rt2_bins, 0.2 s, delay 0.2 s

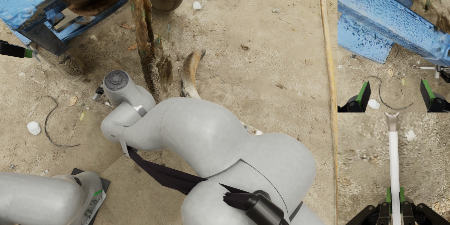R 362 268 40, 2 16 -99, 100 -7 1, 15. L 348 521 391, 48 0 -88, 2 -100 1, 88. Camera 164 -6 838, 31 10 -95, 33 -95 0

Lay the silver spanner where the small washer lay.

0 131 131 125 129 128 128 254 128 128 128 128 128 128 0
